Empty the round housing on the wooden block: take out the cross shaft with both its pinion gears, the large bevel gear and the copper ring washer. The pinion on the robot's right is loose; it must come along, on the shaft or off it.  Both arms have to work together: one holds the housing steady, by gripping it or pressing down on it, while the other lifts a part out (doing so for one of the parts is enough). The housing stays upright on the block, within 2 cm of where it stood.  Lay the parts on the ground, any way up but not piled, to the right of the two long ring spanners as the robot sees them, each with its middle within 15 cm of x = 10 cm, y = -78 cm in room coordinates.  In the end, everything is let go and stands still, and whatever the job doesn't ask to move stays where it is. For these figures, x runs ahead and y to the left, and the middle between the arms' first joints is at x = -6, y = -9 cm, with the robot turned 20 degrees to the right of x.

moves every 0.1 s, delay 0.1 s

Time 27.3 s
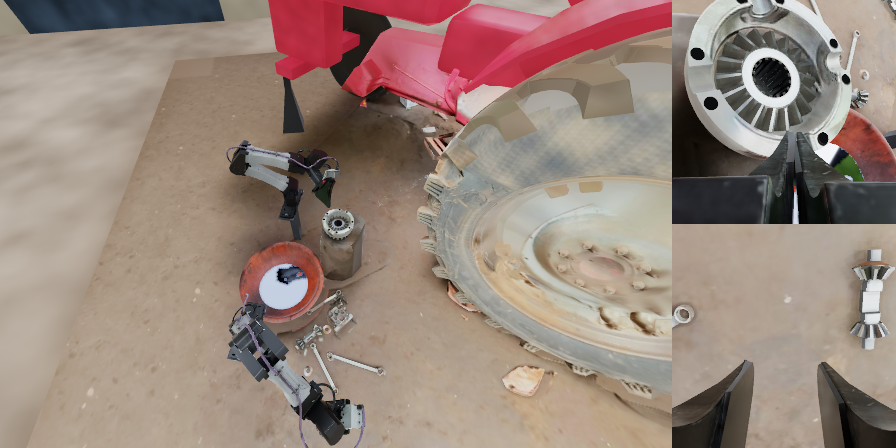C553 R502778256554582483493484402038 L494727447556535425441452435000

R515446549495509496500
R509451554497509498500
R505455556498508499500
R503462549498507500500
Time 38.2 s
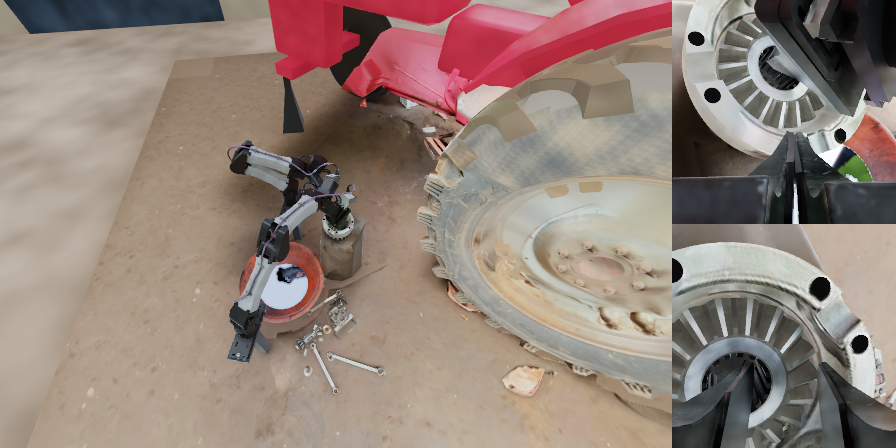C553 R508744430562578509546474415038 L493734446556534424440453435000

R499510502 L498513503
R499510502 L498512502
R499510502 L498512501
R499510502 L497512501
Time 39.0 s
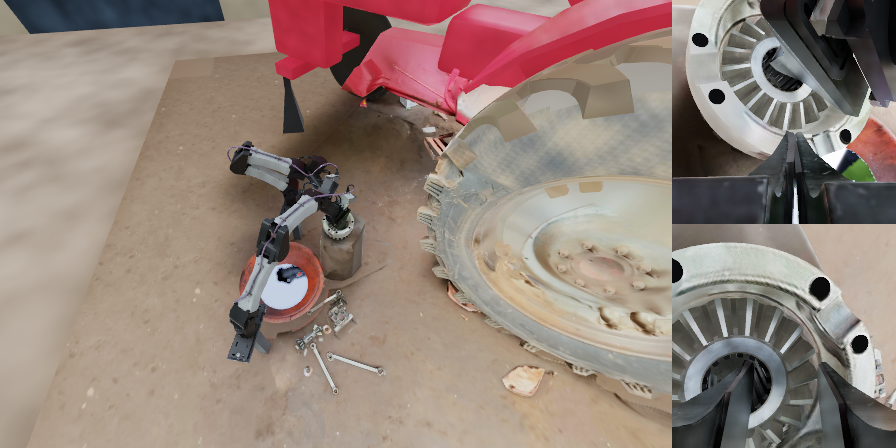C553 R508744430562578509546473415038 L494734446557532424439454435000

R499510502 L496512502501500504500
R499510502 L496511502501500504500
R499510502 L496511502501500504500
R499510502 L496511501501499505500
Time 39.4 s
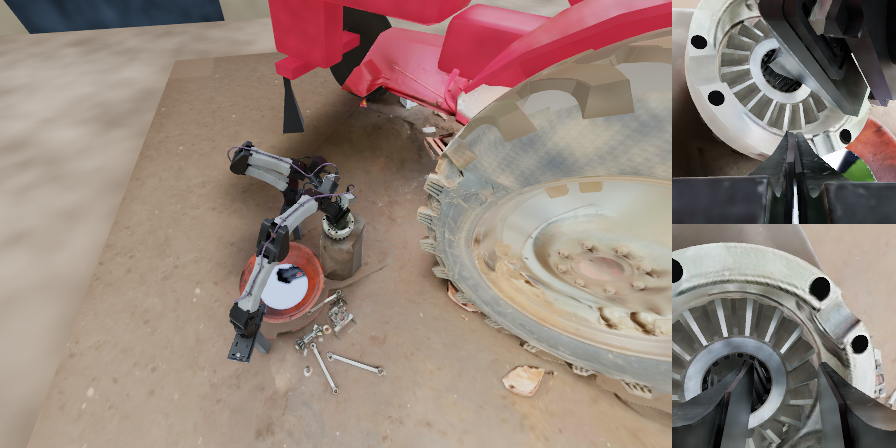C553 R508744430562578509546473415038 L494734446556531423438454436000

R499510502 L496511502501499505500
R499510502 L496511502501499505500
R500503500 L496512502501499505500
R501498498 L496512502502499505500
R501496498 L496513502502499505500
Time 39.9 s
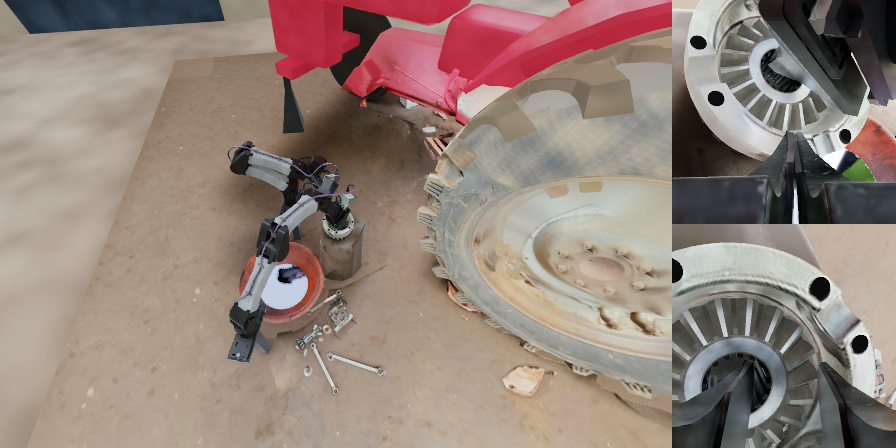C553 R508744430562578509546473415038 L494734446556530423437454437000

R501495498 L495513502502499505500
R501494497 L495514502501499505500
R501495497 L495515502501499505500
R501496497 L494515503501499505500
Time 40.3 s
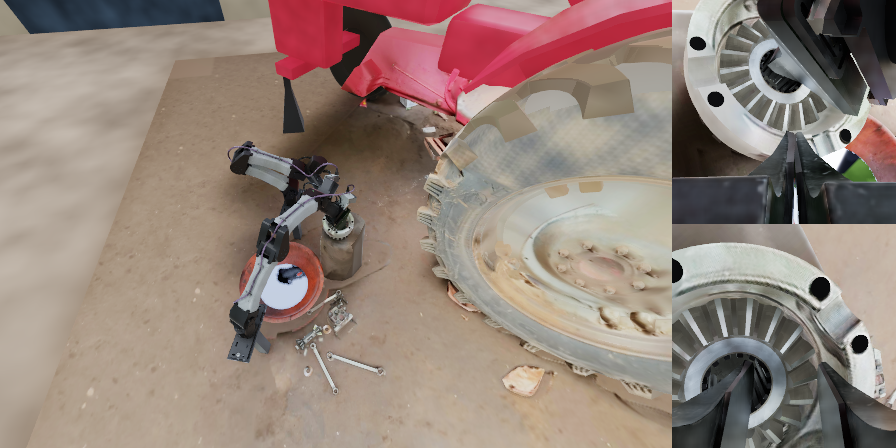C553 R508744430562578509546473415038 L494734446556529422437455437000

R501498497 L494516503502498506500
R501500497 L494516503502498506500
R501502498 L494517503502498507500
R501504498 L494517503502498507500
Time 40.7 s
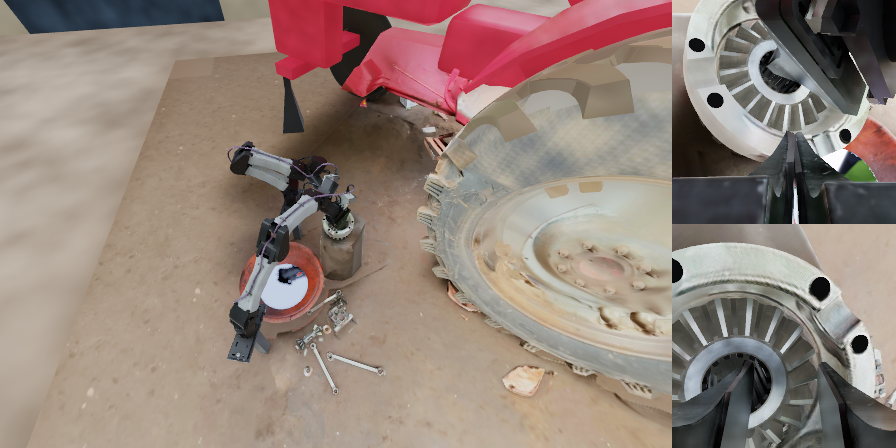C553 R508744430562578509546473415038 L494734446556529422436455438000

R500506499 L494518503502498507500
R500508500 L494518504502498507500
R499510501 L494518504502498507500
R499511501 L494518504502498507500
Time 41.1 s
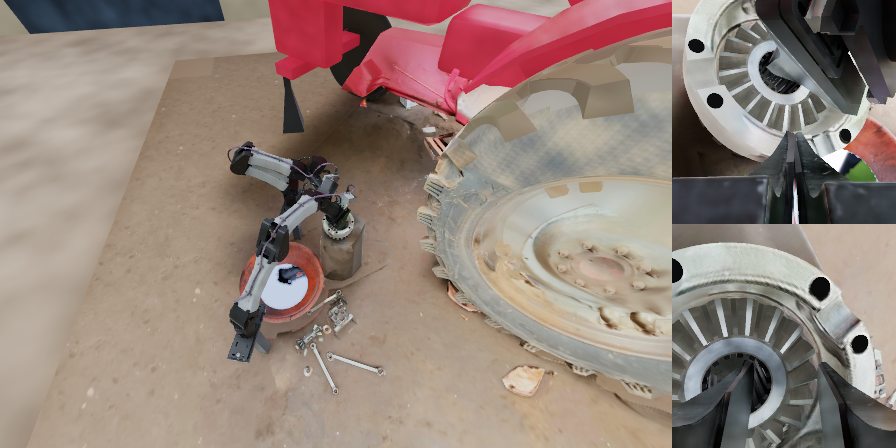C553 R508744430562578509546474415038 L494734446555528422435455438000

R499511501 L494518503502497508500
R499511501 L494518503503497508500
R499511501 L494518504503497508500
R499511501 L494518504503497508500
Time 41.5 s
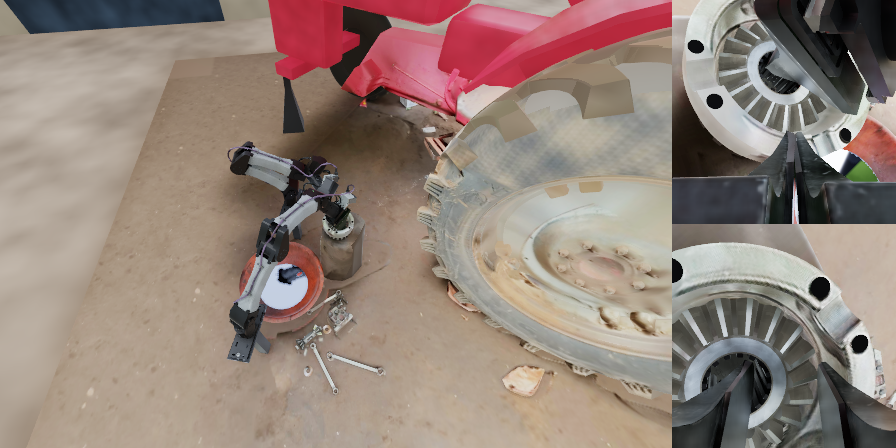C553 R508744430563577510546474415038 L494734446555528421435456438000

R499511501 L494518504503497508500
R499511501 L494517504503497508500
R499511501 L495517504503497508500
R499511501 L495517504503497508500
R499511501501499502491 L495517504503497508500
R499511501501499502491 L495517504503497508500
R499511502502499502494 L495517504503497508500
R498512503502498503500 L495517504503497508500
R498512503502498503500 L495517504503497507500
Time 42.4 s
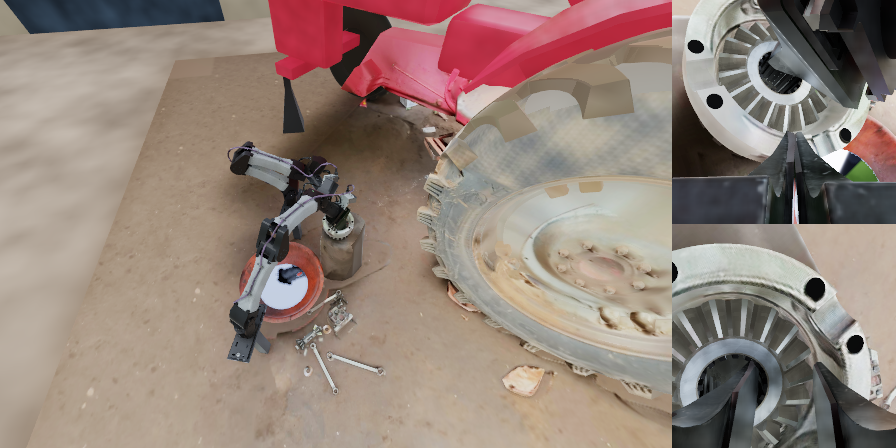C553 R508744430563577509545472415033 L494734446555528421435456438000

R498512503502499503500 L495517504503497507500
R498512503502499503468 L495517504503497508500
R498512503502499503490 L494517504503497508500
R498512503502499503490 L494517504503497508500
R498512503502499503490 L495517504503497508500
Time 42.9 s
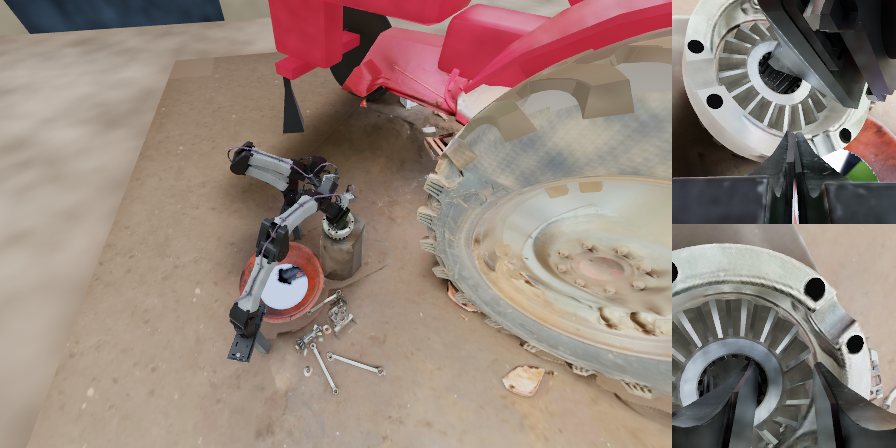C553 R508744430563577509545472415033 L494734446555528421435456438000

R498512503502499503490 L495517504503497508500
R500503503503499502490 L495517504503497508500
R501495503503498502490 L495517504503497507500
R502491504504498501490 L494517504503497508500
R503487506505499500490 L495517504503497508500
R504484506505499500490 L494517504503497508500
R504479507506499500490 L495517504503497508500
R505475507506499499490 L495517504503497508500
R505471507506499499490 L494517504503497508500
R506467508507499498490 L495517504503497508500
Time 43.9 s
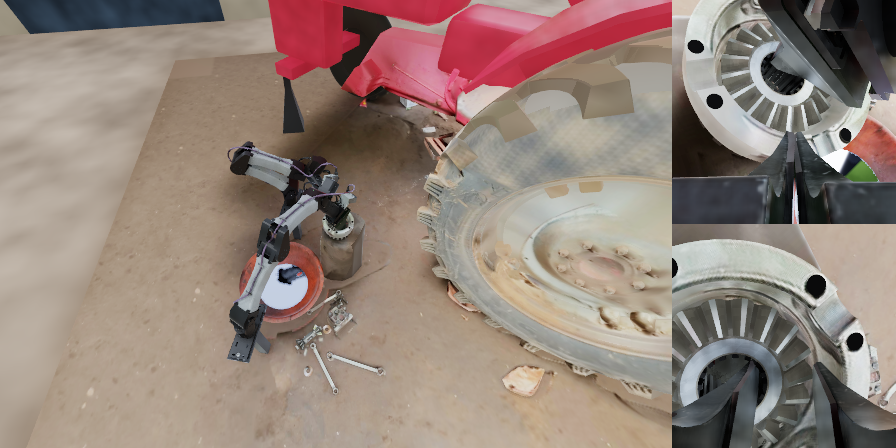C553 R508743430561579508546472416032 L494734446555528421435456438000

R506462508507499497490 L495517504503497508500
R506458507508500496490 L495517504503497508500
R506454507509500495490 L494517504503497508500
R506451506511500493490 L495517504503497508500
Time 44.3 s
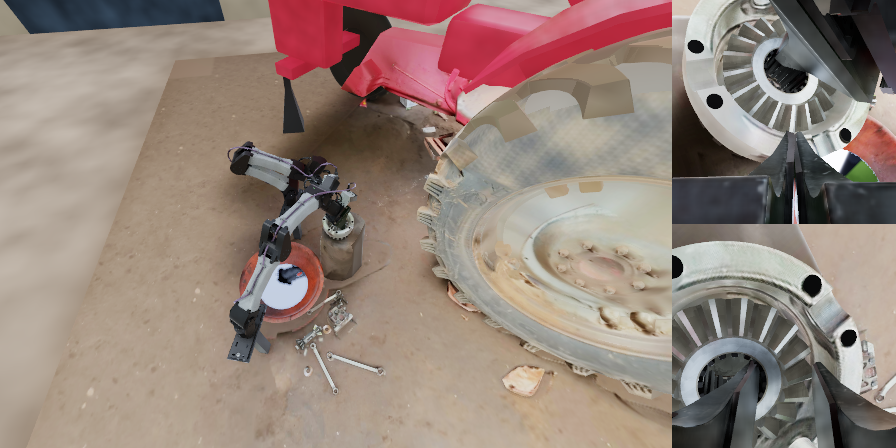C553 R508740430560579508547472416032 L494734446555528421435456438000

R506449506512500492490 L495517504503497508500
R505441506514500491490 L495517504503497508500
R505431505515500489490 L495517504503497508500
R505430505515500489490 L495517504503497507500
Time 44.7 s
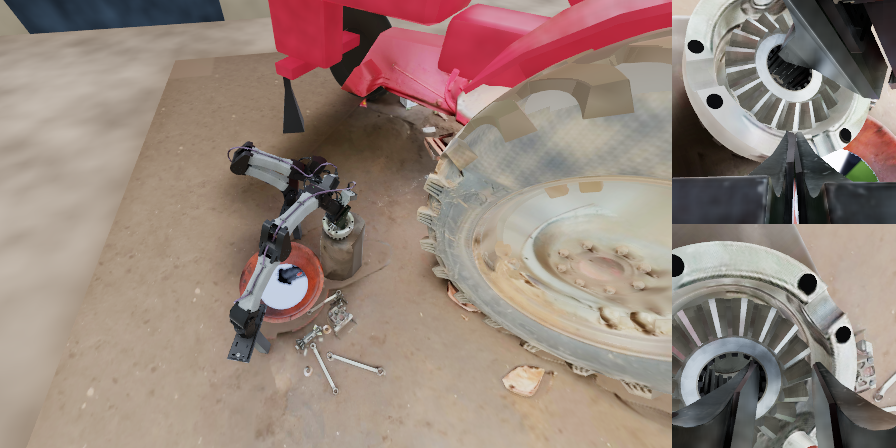C553 R508740430560579508547472416032 L494734446555528421435456438000

R505430505515500490490 L494517504503497508500
R505431505515500490490 L495517504503497508500
R505432505515500490490 L495517504503497508500
R505432505515500490490 L495517504503497508500
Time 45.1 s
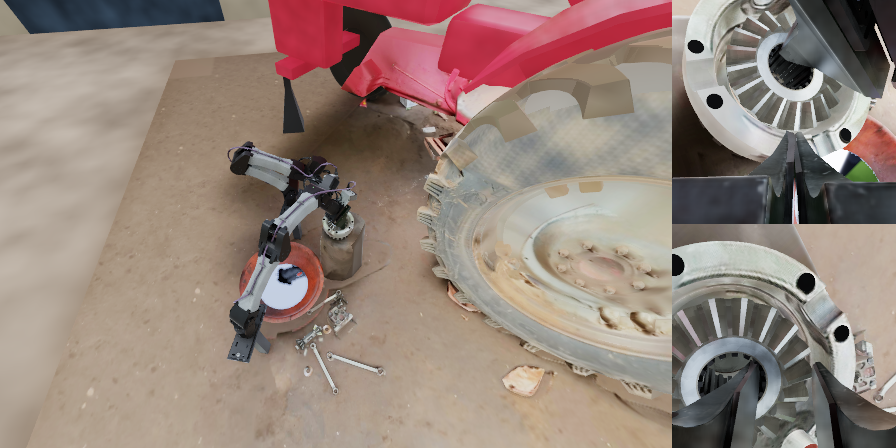C553 R508739430561579508547473416032 L494734446555528421435456438000

R505433505515500490490 L495517504503497508500
R505435505514500490490 L495517504503497508500
R505443506513500491490 L494517504503497508500
R506456506511501493490 L495517504503497508500
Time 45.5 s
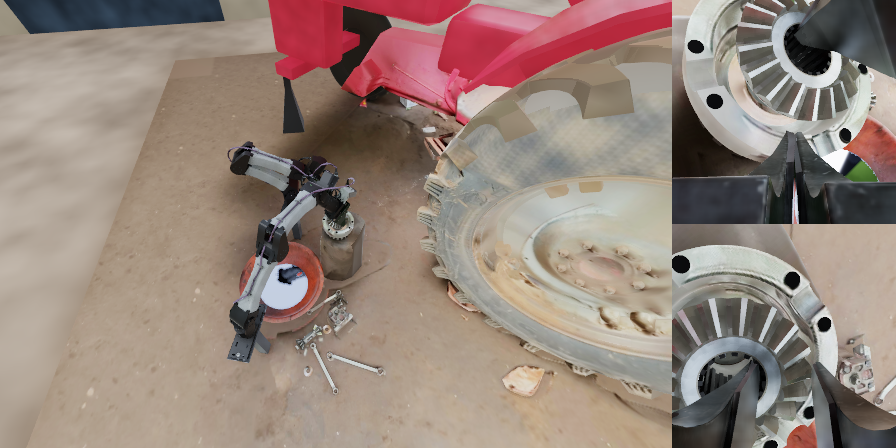C553 R508730429563576513547476415031 L494734446555528421435456438000

R505471506508501494490 L495517504503497508500
R505485506505501496490 L494517504503497508500
R505492505504501497490 L495517504503497508500
R504494504503501498490 L494517504503497508500
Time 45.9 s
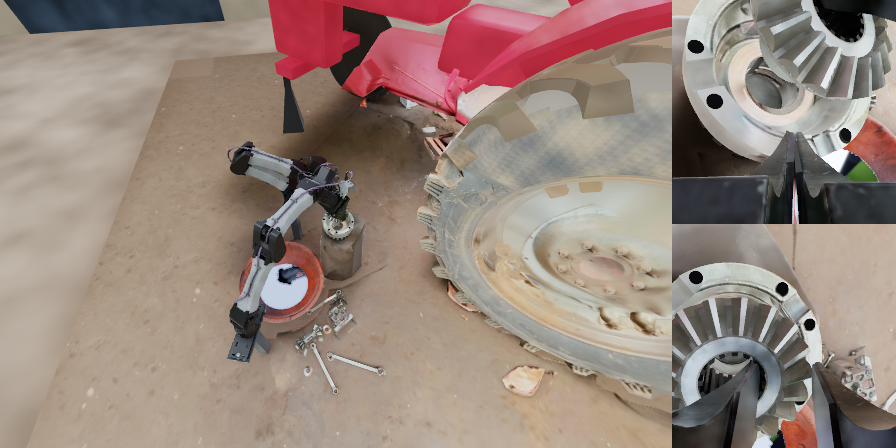C553 R508724430566574517546478414031 L494734446555528421435456438000

R503494503 L495517504503497508500
R503495502 L495517504503497508500
R502496501 L495517504503497508500
R502497501 L495517504503497508500
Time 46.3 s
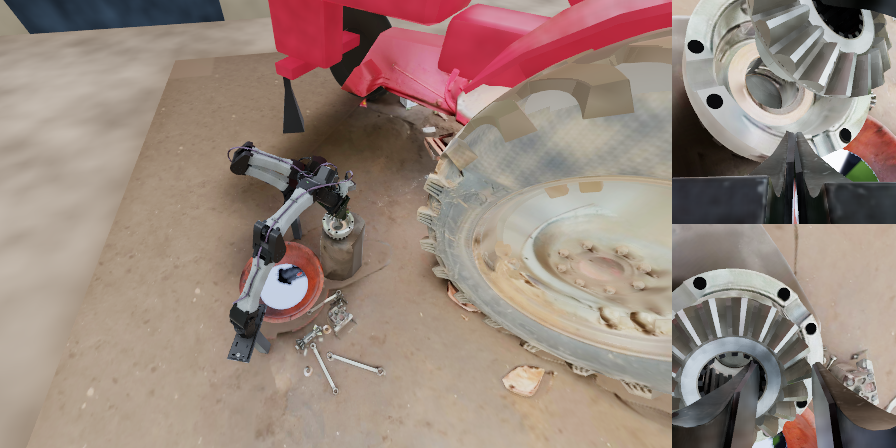C553 R509723431567572518546479414031 L494734446555528421435456438000

L495517504503497508500
L495517504503497508500
L495517504503497508500
L495517504503497508500
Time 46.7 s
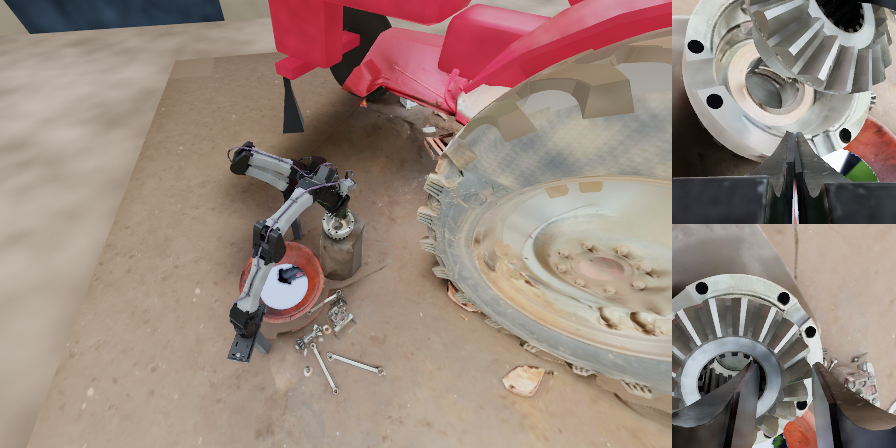C553 R509722431567572518545479413031 L494734446555528421435456438000

L495517504503497508500
R502502485500504501490 L495517504503497508500
R504503470500507502490 L495517504503497508500
R504504465499508503490 L495517504503497508500
R506504458499510503490 L495517504503497508500
R506505457500511502490 L495517504503497508500
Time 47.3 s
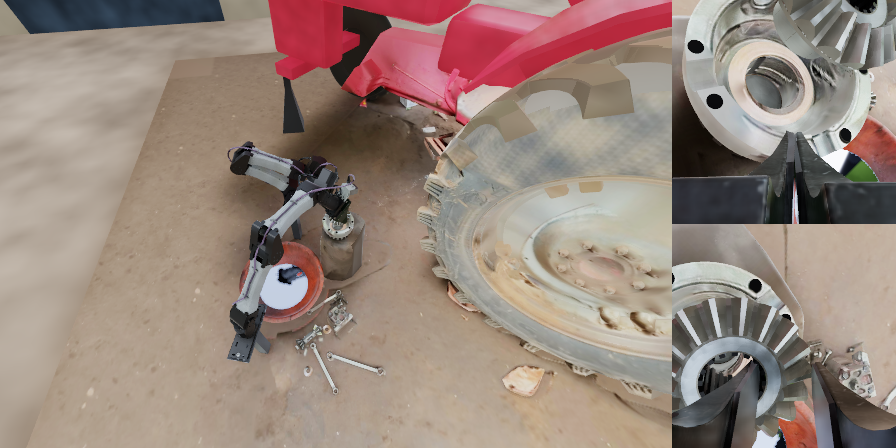C553 R511722423567573514539480410031 L494734446555528421435456438000

R502510453499511504490 L494517504503497508500
R500511467499508504490 L495517504503497508500
R501512468499508503490 L494517504503497508500
R501514465499509504490 L495517504503497508500
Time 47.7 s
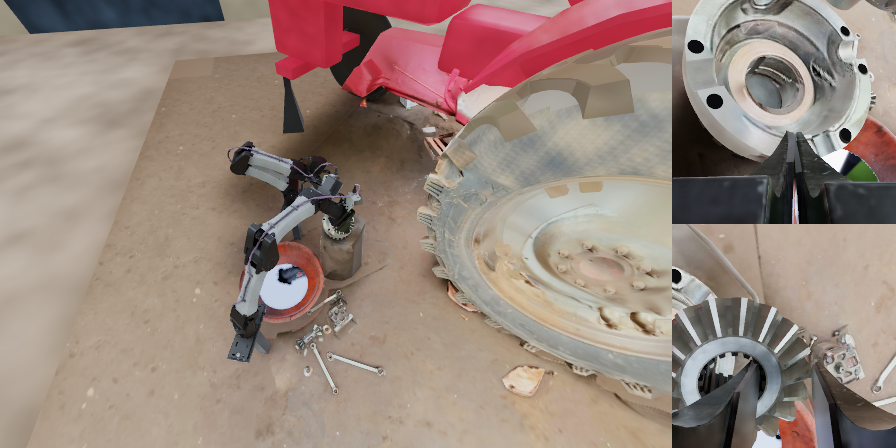C553 R513721411567574507531481407031 L494734446555528421435456438000

R498517456498510505490 L495517504503497508500
R498515464498508505490 L495517504503497508500
R499514463499508504490 L495517504503497508500
R499515462499508505490 L495517504503497508500
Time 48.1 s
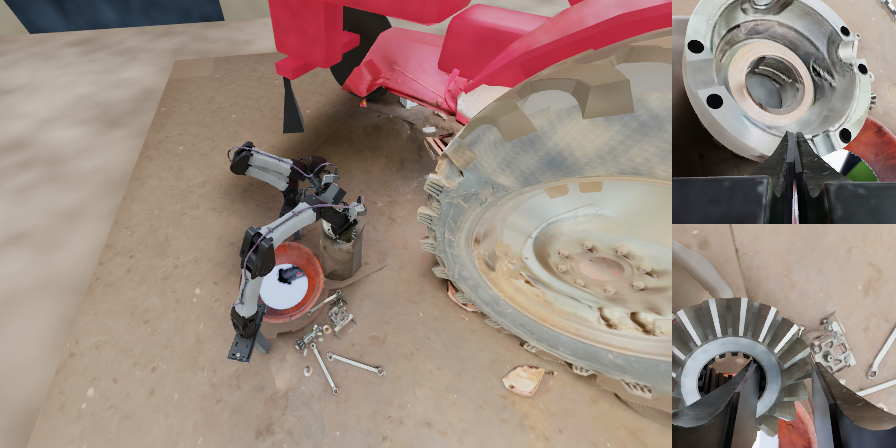C553 R515723399567575501521482404031 L494734446555528421435456438000

R497519456498509506490 L495517504503497508500
R496518465498507506490 L495517504503497508500
R496520465498508506490 L495517504503497508500
R495521464499508506490 L494517504503497508500
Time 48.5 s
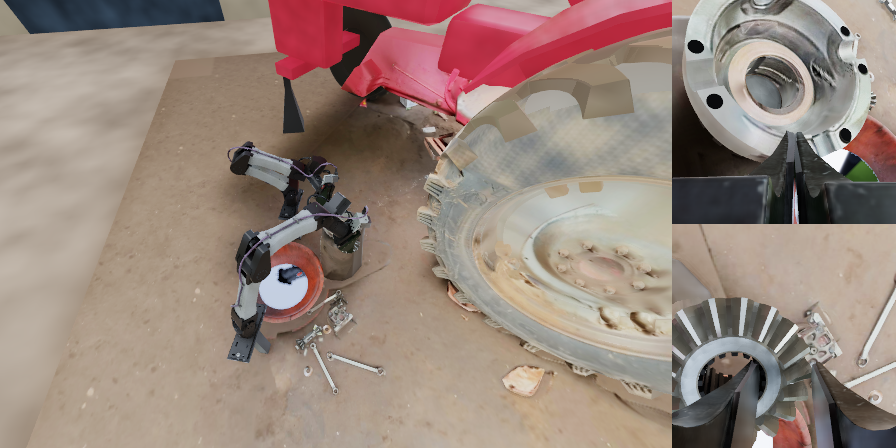C553 R517723387565575494512482402031 L494734446555528421435456438000

R495523458499509507490 L495517504503497508500
R494521466498507507490 L495517504503497508500
R495522465499507507490 L495517504503497508500
R493524465499507507490 L494517504503497508500
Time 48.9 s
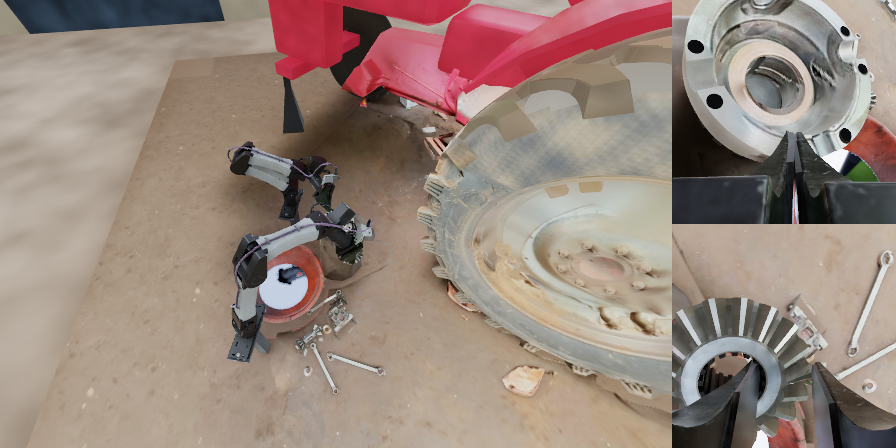C553 R519725375564576488502483401031 L494734446555528421435456438000

R491527458499508508490 L495517504503497508500
R490525468499506509490 L495517504503497508500
R492525467499506508490 L495517504503497508500
R491526467500506508490 L495517504503497508500
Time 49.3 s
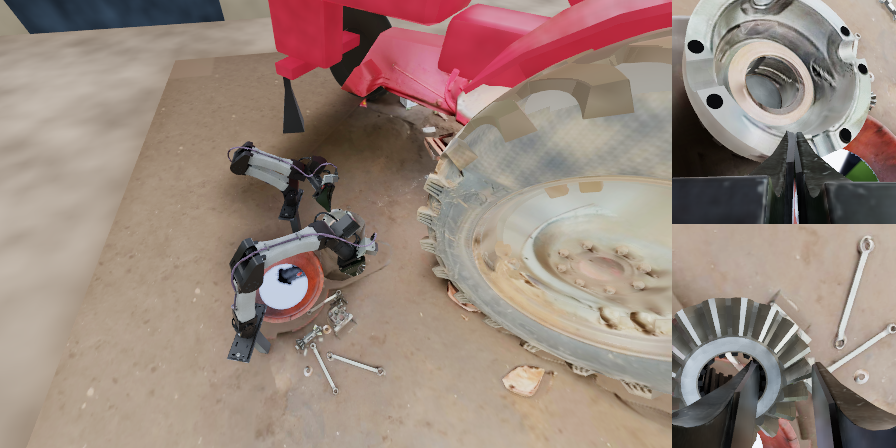C553 R519727365561577482494482402031 L494734446555528421435456438000

R489530461500508509490 L494517504503497508500
R489527469500506509490 L495517504503497508500
R490528468500506509490 L495517504503497508500
R490529468501506509490 L495517504503497508500
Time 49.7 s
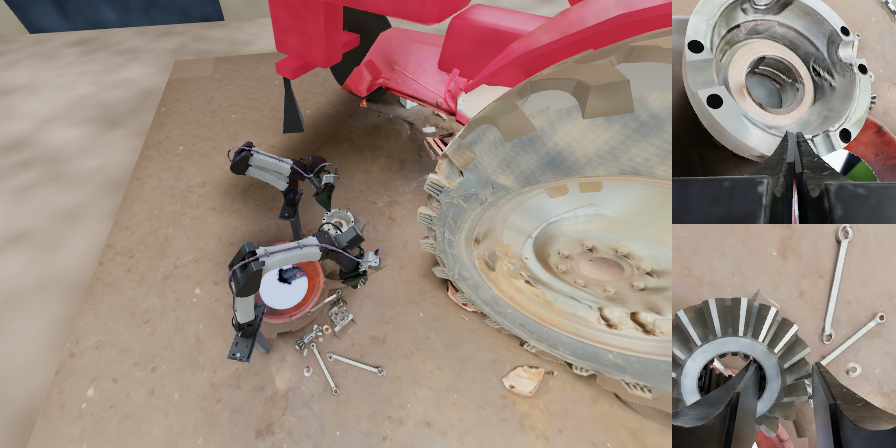C553 R520730352558578476483482403031 L494734446555528421435456438000

R489531463501507509490 L495517504503497508500
R488529471500505509490 L495517504503497508500
R487530470500505509490 L495517504503497508500
R487531470501505509490 L495517504503497508500
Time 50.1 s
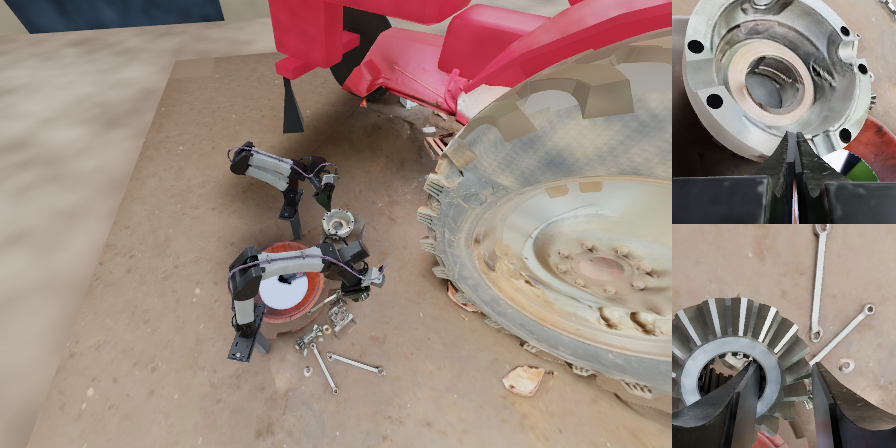C553 R521733340554579471474483405031 L494734446555528421435456438000

R487533465501506510490 L495517504503497508500
R487530473501504510490 L495517504503497508500
R487531471500504510490 L495517504503497508500
R486535471501503510490 L495517504503497508500
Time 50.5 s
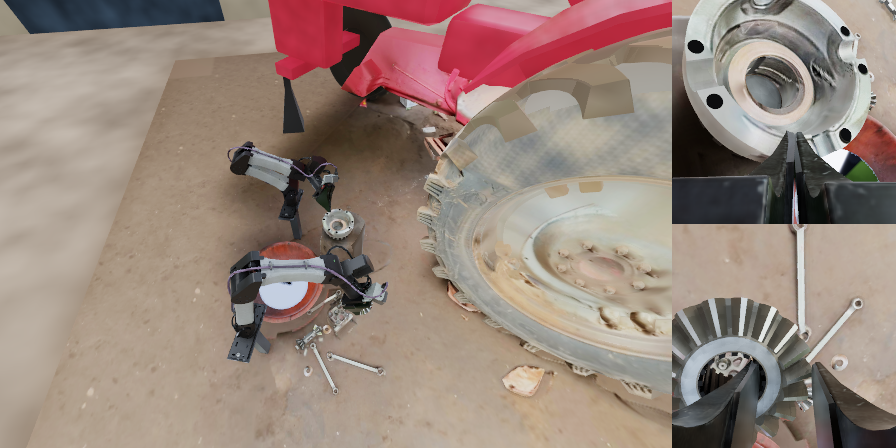C553 R522736329551579466464484408031 L494734446555528421435456438000

R485540466501504511490 L495517504503497508500
R484537474501502511490 L494517504503497508500
R485538473501503511490 L495517504503497508500
R486541474501503511490 L494517504503497508500
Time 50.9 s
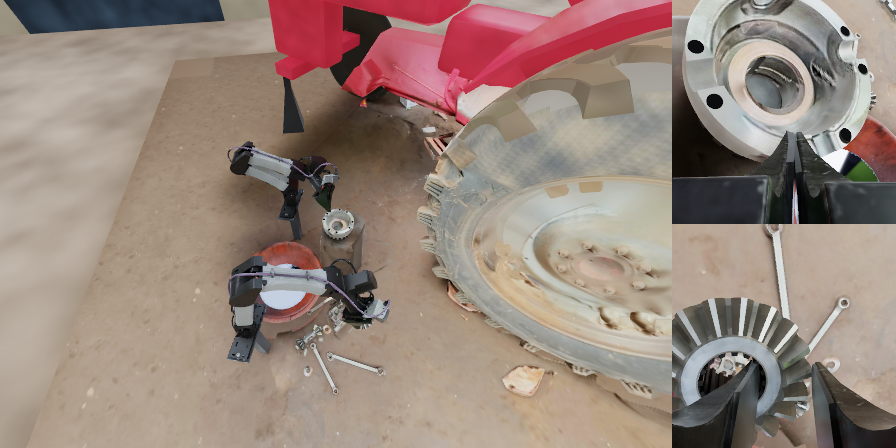C553 R521739318547580462456484412031 L494734446555528421435456438000

R486546470502504512490 L495517504503497508500
R484546478502502513490 L495517504503497508500
R483551475502502514490 L495517504503497508500
R483559476502502515490 L495517504503497508500
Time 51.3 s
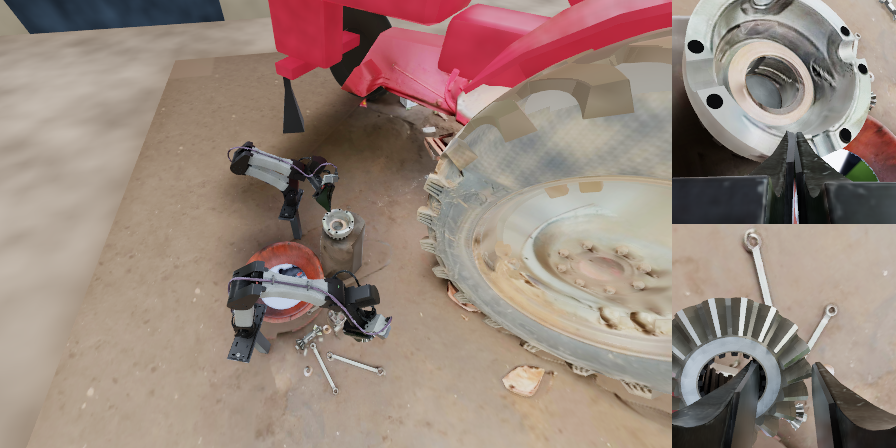C553 R522740307546578458448485416031 L494734446555528421435456438000

R482565472503503516490 L495517504503497508500
R481561480503501516490 L495517504503497508500
R480561479504502516490 L495517504503497508500
R481560479504502515490 L495517504503497508500
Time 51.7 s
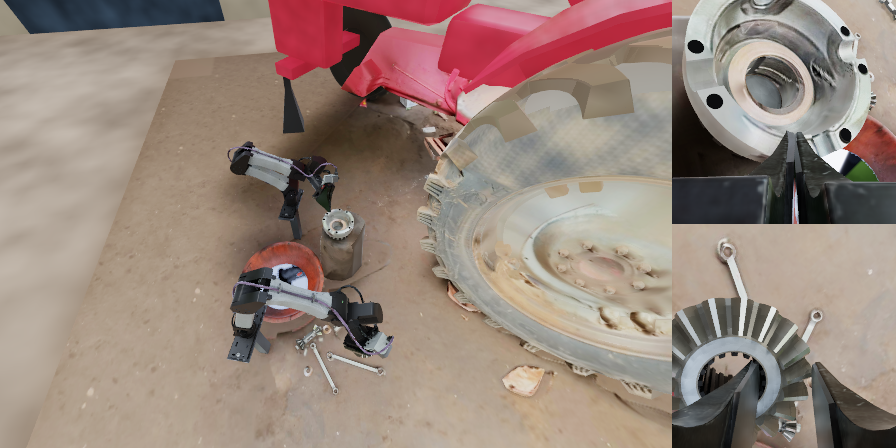C553 R521746297540579454442484420031 L494734446555528421435456438000

R483563475505503514490 L495517504503497508500
R482559482505501514490 L495517504503497508500
R480560482505502514490 L495517504503497508500
R480560483505501513490 L495517504503497508500
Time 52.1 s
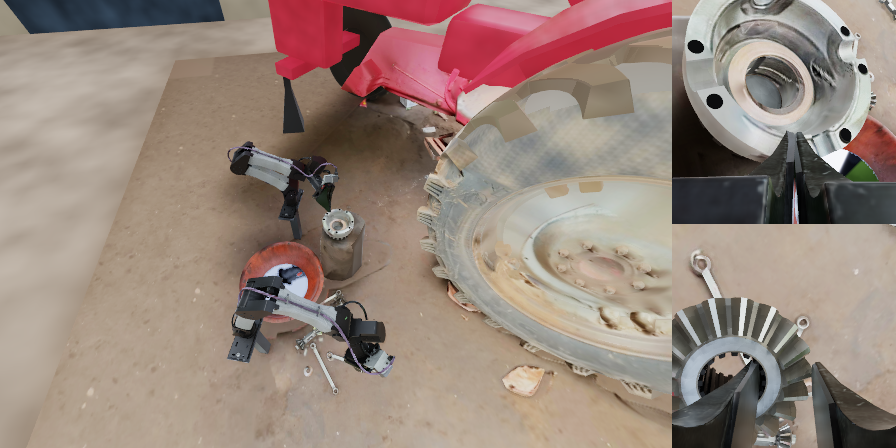C553 R521752288536580452436483425031 L494734446555528421435456438000

R481565479505503512490 L494517504503497508500
R480560486506501513490 L495517504503497508500
R478562485506502513490 L495517504503497508500
R478563485506501513490 L495517504503497508500
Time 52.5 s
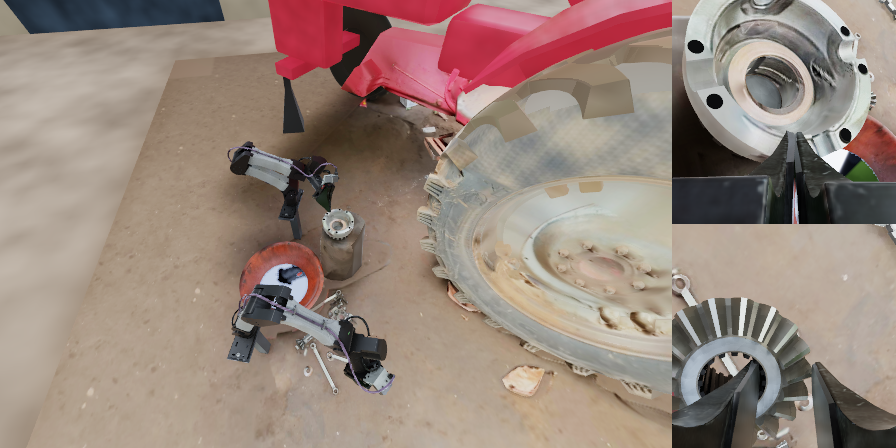C553 R520760277531580449431482430031 L494734446555528421435456438000

R480566481506502512490 L495517504503497508500
R481559488507501511490 L495517504503497508500
R481559487507501511490 L495517504503497508500
R484557487507501509490 L495517504503497508500
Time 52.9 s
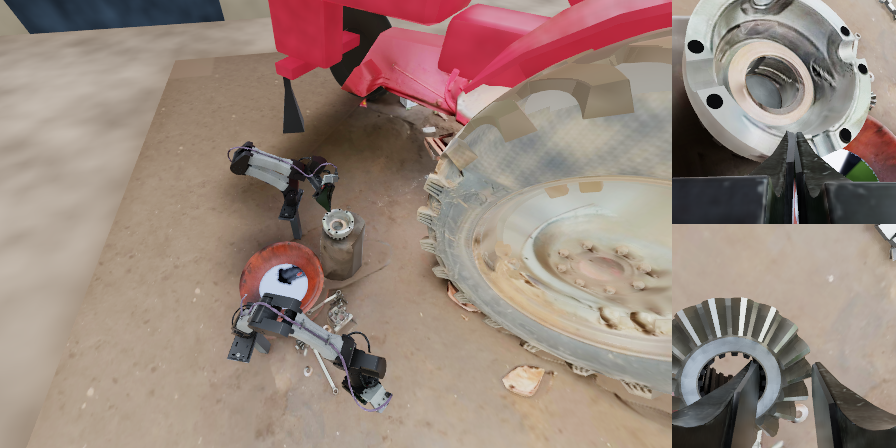C553 R517769269525581447426481435031 L494734446555528421435456438000

R487561484506502508490 L495517504503497508500
R486555490507500508490 L494517504503497508500
R482558491507500509490 L494517504503497508500
R481560491507500509490 L495517504503497508500
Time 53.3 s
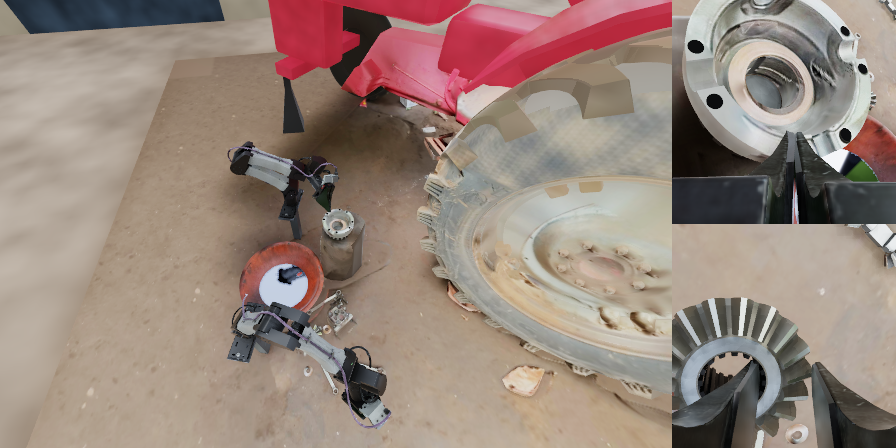C553 R517776261523581446422482440031 L494734446555528421435456438000

R483566487507501509490 L495517504503497508500
R483560494508500509490 L495517504503497508500
R480562495508500509490 L495517504503497508500
R479564496508500509490 L495517504503497508500
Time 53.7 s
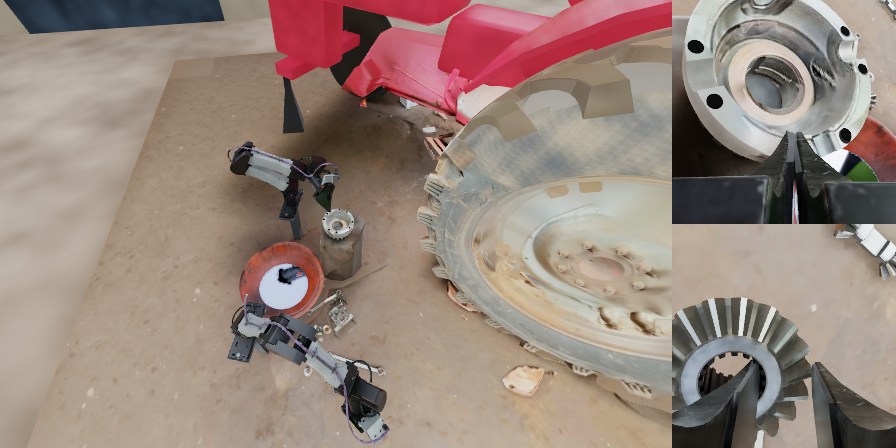C553 R516785252519581444419481445031 L494734446555528421435456438000

R482569493508501508490 L495517504503497508500
R481563499508500508490 L495517504503497508500
R478566501509500509490 L495517504503497508500
R477568503509500509490 L495517504503497508500
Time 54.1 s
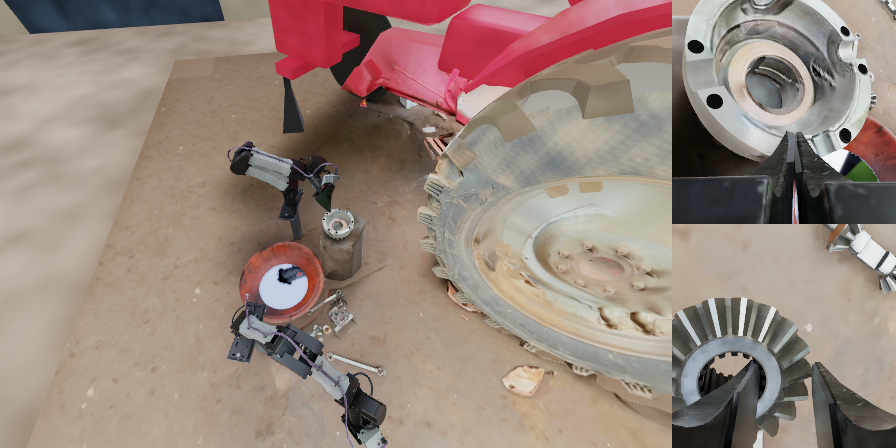C553 R516794245516581443416481449031 L494734446555528421435456438000

R480572502509500508490 L495517504503497508500
R478578504509500508490 L495517504503497508500
R475566511509498509490 L495517504503497508500
R475569513509498509490 L495517504503497508500
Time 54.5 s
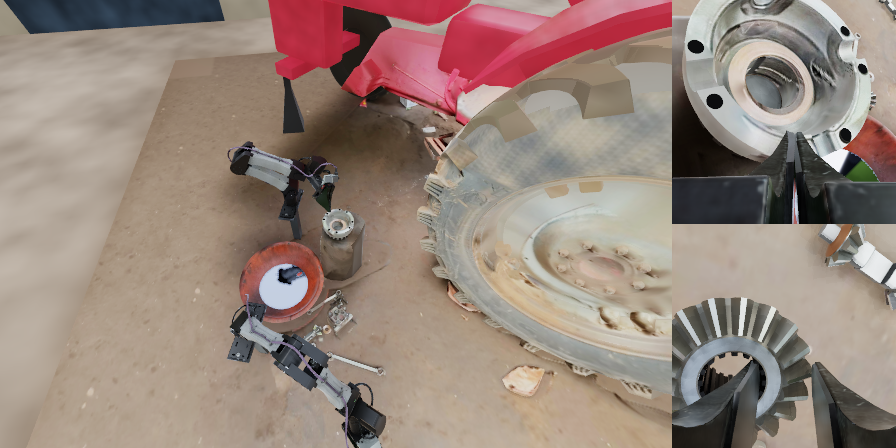C553 R516806239515580442414482452031 L494734446555528421435456438000

R477557518509497509490 L495517504503497508500
R480559517509497508490 L494517504503497508500
R478561519509497508490 L495517504503497508500
R476561520509497508490 L494517504503497508500
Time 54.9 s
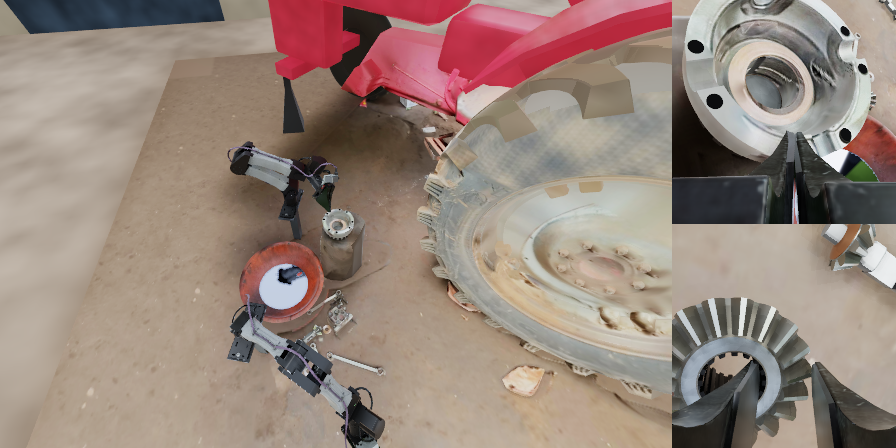C553 R517812238514580442414482453031 L494734446555528421435456438000

R474560522509497509490 L495517504503497508500
R472556524510497509490 L495517504503497508500
R473552523510497509490 L495517504503497508500
R474547522509497508490 L495517504503497508500
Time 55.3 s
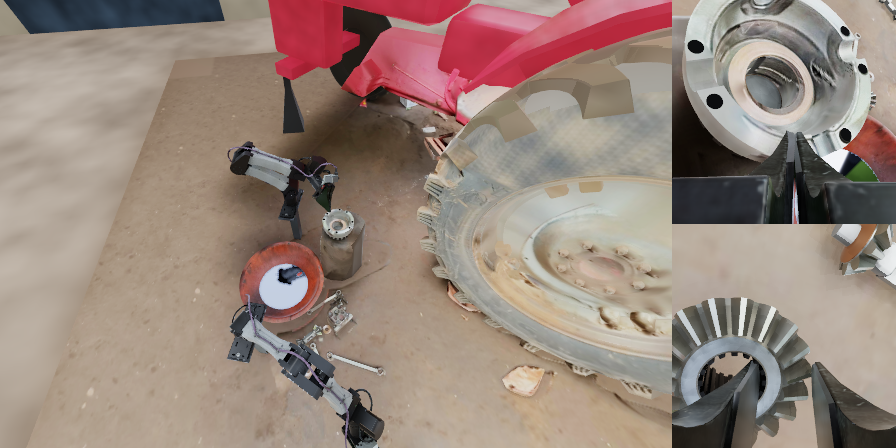C553 R516818238514581443414481453031 L494734446555528421435456438000

R475545522509497508490 L495517504503497508500
R474544523509497508514 L495517504503497508500
R474544524509497509512 L495517504503497508500
R472543524510497509511 L495517504503497508500
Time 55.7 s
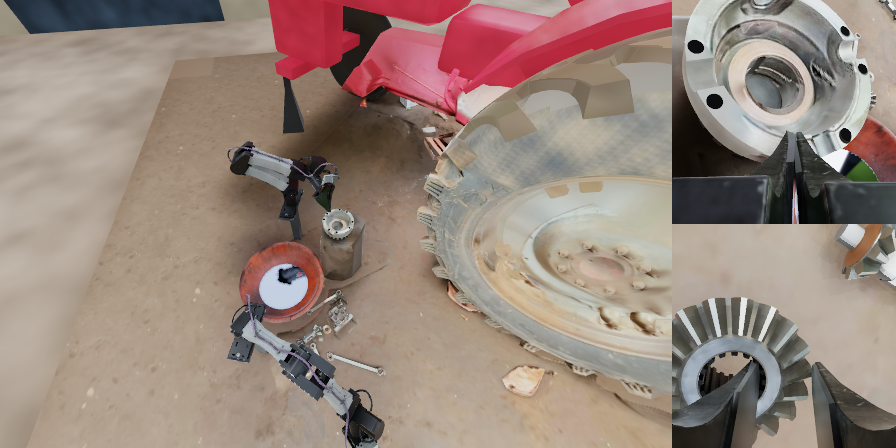C553 R520816236518578440413484453042 L494734446555528421435456438000

R462550531512496513500 L495517504503497508500
R451558538515496517500 L495517504503497508500
R449560540515496518500 L495517504503497508500
R449559539515496518500 L495517504503497508500
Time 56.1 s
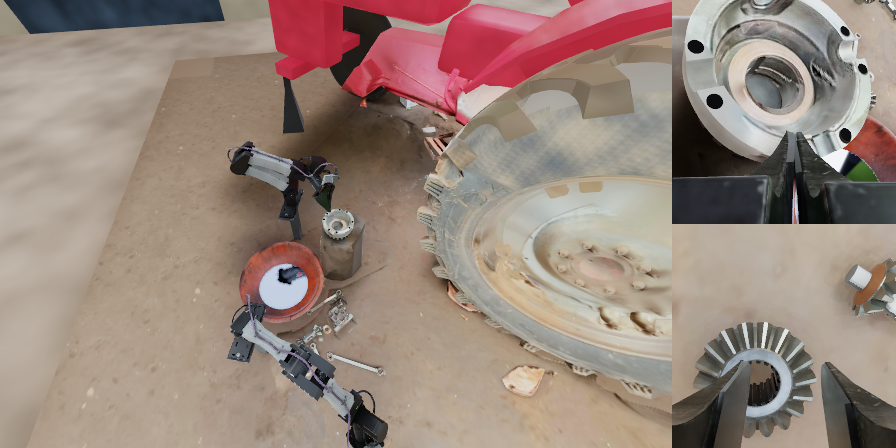C553 R523814234521576438412486454043 L494734446555528421435456438000

R454554536514497517500 L495517504503497508500
R462535529512497514500 L495517504503497508500
R472510521509498511500 L495517504503497508500
R500500500500500500500 L495517504503497508500
